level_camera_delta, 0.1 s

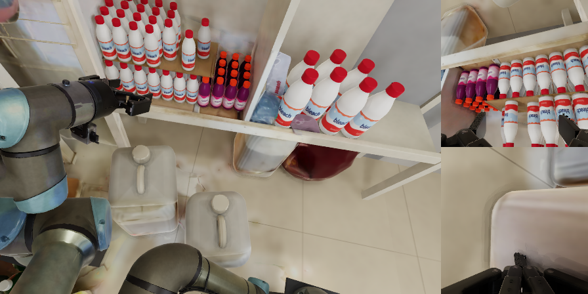R 111 1077 22, 4 80 60, -10 -60 80, 0. L -143 488 411, 37 57 73, -90 3 44, 88. Camera 1201, 12 87 48, 99 -14 0

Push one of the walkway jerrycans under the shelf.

R497496507501500501501 L500500500500500500500
